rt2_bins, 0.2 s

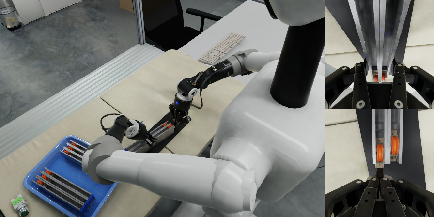R 353 -106 39, 5 21 -98, 98 -18 1, 1. L 388 27 47, -9 -53 -85, 98 -18 0, 43. Camera -22 428 881, 43 -50 -75, -76 -65 0

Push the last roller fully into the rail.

0 128 131 128 128 128 128 250 128 128 128 128 128 128 254
